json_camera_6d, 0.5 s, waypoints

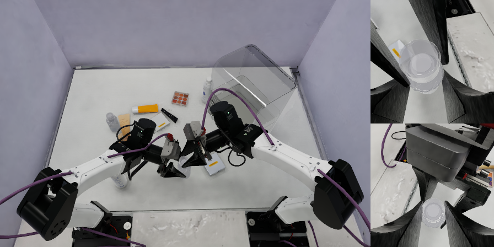R -7 118 797, -90 42 9, -31 -79 53, 31. L -1 155 854, 93 33 12, -22 82 -53, 45. Camera 951, 1 -52 -85
{"right": {"position": [-0.007, 0.118, 0.797], "rotation": [-0.295, -0.453, -0.841, -0.313, -0.786, 0.533], "gripper": 0.031}, "left": {"position": [-0.001, 0.155, 0.854], "rotation": [0.276, -0.466, -0.841, -0.224, 0.819, -0.528], "gripper": 0.045}}

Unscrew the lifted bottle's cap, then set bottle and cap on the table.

{"right": {"position": [0.014, 0.082, 0.748], "rotation": [-0.298, -0.459, -0.837, -0.237, -0.814, 0.531], "gripper": 0.000}, "left": {"position": [0.000, 0.155, 0.852], "rotation": [0.272, -0.461, -0.845, -0.228, 0.822, -0.522], "gripper": 0.000}}
